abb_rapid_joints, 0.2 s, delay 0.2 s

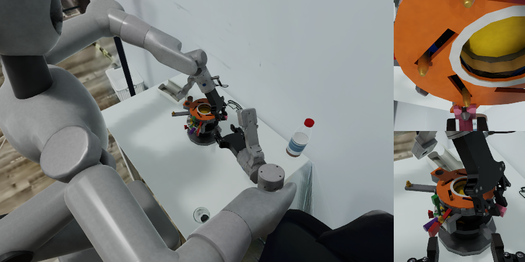R joints 109 87 -130 -96 73 -12 57, 400 -243 270, 31 90 -31, 94 -33 0, 49. L joints -94 5 106 -68 78 -47 -2, 507 -127 174, 25 -42 -87, 86 51 0, 19. Camera 21 -565 878, 39 49 -78, 78 -63 0
T_ROB_R: MoveAbsJ [108.9,86.7,-129.6,-96.5,73.2,-11.5,57.4], vmax, fine, tool0;
T_ROB_R: g_MoveTo 48.8;
T_ROB_L: MoveAbsJ [-94.0,4.8,106.4,-67.8,77.8,-47.3,-1.8], vmax, fine, tool0;
T_ROB_L: g_MoveTo 19.2;

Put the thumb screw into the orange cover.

T_ROB_R: g_MoveTo 49.9;
T_ROB_L: MoveAbsJ [-96.4,8.1,105.1,-70.4,76.1,-48.9,-2.2], vmax, fine, tool0;
T_ROB_L: g_MoveTo 44.5;
